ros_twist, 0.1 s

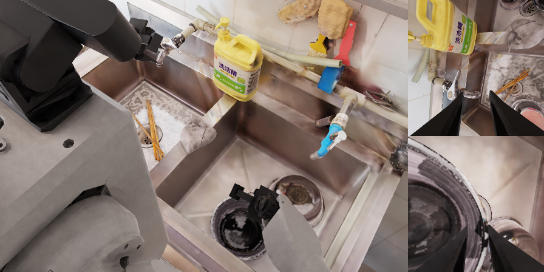R 447 -158 62, 33 34 -88, 91 12 39, 30. L 481 242 448, 55 -30 -78, -84 -14 -53, 38. Camera 17 -264 1041, 45 33 -83, 60 -80 0

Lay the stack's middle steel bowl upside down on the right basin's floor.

right_twist: {linear: {x: 0.000, y: -0.114, z: 0.023}, angular: {x: 0.04, y: 0.03, z: 0.00}}
right_gripper: {position: 0.000}
left_twist: {linear: {x: 0.000, y: 0.000, z: 0.000}, angular: {x: 0.00, y: 0.00, z: 0.00}}
left_gripper: {position: 0.040}
